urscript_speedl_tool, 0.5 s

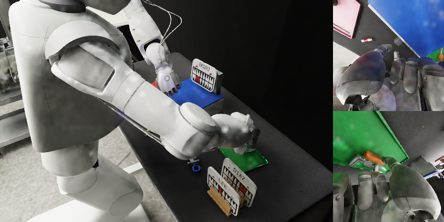R 288 794 760, -7 99 14, -91 -1 -42, 21, tips -49 -78 195, -45 -106 194, -30 -74 98, -9 -79 96, 11 -86 85. L 5 719 934, 18 97 14, 56 1 -83, 15, tips -47 82 193, -47 108 195, -25 80 101, -5 81 94, 14 86 83. Camera 819, 0 63 77, 100 0 0

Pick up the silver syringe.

speedl(in_tool([-0.007, 0.062, -0.086, -0.08, 0.10, -0.01]), a=5) # right
rq_move(192) # right
set_thumb([0.000, 0.000, 0.000]) # right
set_index([0.000, 0.000, 0.000]) # right
set_middle([0.000, 0.000, 0.000]) # right
set_ring([0.000, 0.000, 0.000]) # right
set_little([0.000, 0.000, 0.000]) # right
speedl(in_tool([-0.086, -0.061, 0.033, -0.02, -0.23, 0.48]), a=5) # left
rq_move(216) # left
set_thumb([0.000, 0.000, 0.000]) # left
set_index([0.000, 0.000, 0.000]) # left
set_middle([0.000, 0.000, 0.000]) # left
set_ring([0.000, 0.000, 0.000]) # left
set_little([0.000, 0.000, 0.000]) # left
